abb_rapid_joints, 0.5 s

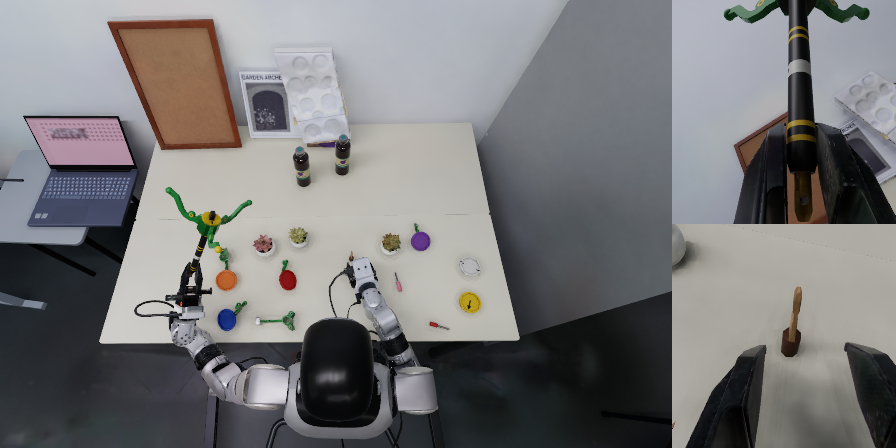R joints -18 -7 21 -20 12 51 -13, 348 -43 44, 85 26 -45, 32 -94 7, 46. L joints -9 37 35 32 -36 -62 -49, 254 358 242, 76 -22 61, 18 -83 -53, 15. Camera -9 14 1030, 44 1 -90, 3 -100 1
T_ROB_R: MoveAbsJ [-17.7,-6.6,20.9,-20.4,11.6,51.2,-13.2], vmax, fine, tool0;
T_ROB_R: g_MoveTo 45.9;
T_ROB_L: MoveAbsJ [-8.5,37.1,35.4,32.0,-36.0,-61.7,-49.1], vmax, fine, tool0;
T_ROB_L: g_MoveTo 14.9;

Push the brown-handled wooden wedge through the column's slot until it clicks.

T_ROB_R: MoveAbsJ [-16.4,-2.1,19.5,-19.9,12.4,54.2,-15.8], vmax, fine, tool0;
T_ROB_R: g_MoveTo 47.0;
T_ROB_L: g_MoveTo 0.0;
